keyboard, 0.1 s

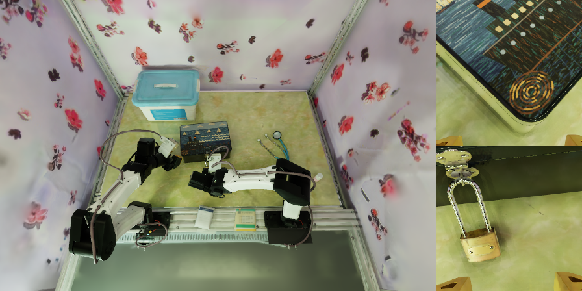R -17 868 371, -4 70 71, 100 0 6, 40. L -195 837 433, 49 65 58, 78 -1 -63, 50. Camera 950, 0 87 50, 100 0 0

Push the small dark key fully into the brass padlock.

R> a11 f4 s5 k1 q1 x4 L> x1
